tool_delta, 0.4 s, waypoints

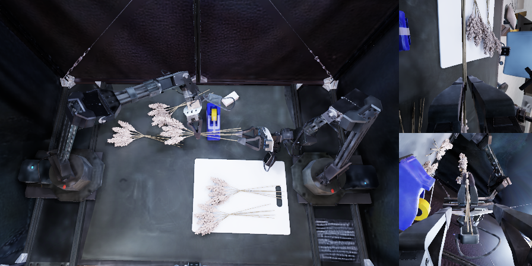R 143 853 295, -100 -1 -2, 2 -75 -66, 54. L -9 850 302, 28 62 -73, 3 -77 -64, 2. Camera 971, 0 94 34, 100 0 0

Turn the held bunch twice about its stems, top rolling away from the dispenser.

R496499470500499638501 L499501501546500514498
